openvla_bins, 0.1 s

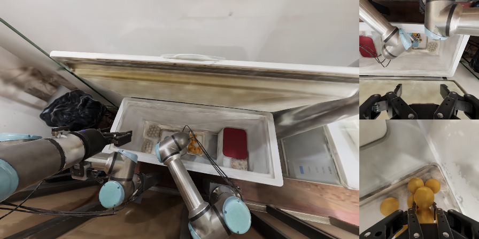R -121 354 1364, -1 51 86, -60 68 -41, 36. L -230 47 436, 14 -13 98, -99 -10 13, 87. Camera 1448, -8 -37 -92

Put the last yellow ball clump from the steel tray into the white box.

126 121 111 128 128 128 0 128 128 128 128 128 128 254
